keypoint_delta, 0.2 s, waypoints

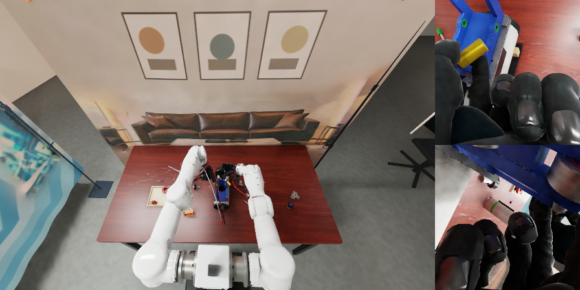R -16 1086 589, -61 15 -78, 63 -51 -59, 22, tips -52 -137 167, -24 -164 159, -30 -151 102, -14 -149 95, -3 -130 70. L -32 1087 568, 72 28 -64, -28 95 10, 20, tips -22 140 199, -7 158 187, -1 133 118, 2 131 100, 14 126 83. Camera 1282, -1 77 63, 100 2 0

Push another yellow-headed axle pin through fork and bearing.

R500501500505495495496503504i500500500l500500500 L494501492511503514510494510r500500500l500500500
